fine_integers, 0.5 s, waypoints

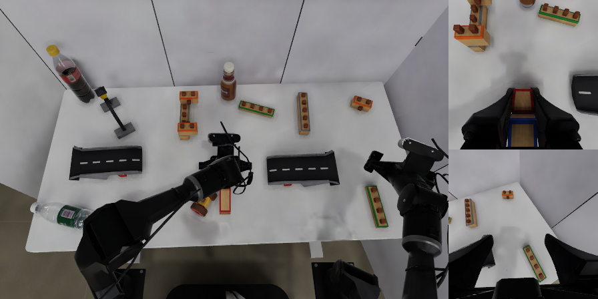R 271 -434 180, 65 -31 -69, -43 -90 -1, 99. L 324 3 81, 46 0 -89, -2 -100 -1, 31. Camera 2 13 852, 43 -1 -90, -2 -100 0
27117,-43433,18001,26749,-6132,11460,9918,32363,340,8078,-30437,402,-7400,3083

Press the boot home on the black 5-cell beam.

27125,-43436,18022,26746,-6140,11472,9980,32492,87,9612,-30614,301,-7713,1920
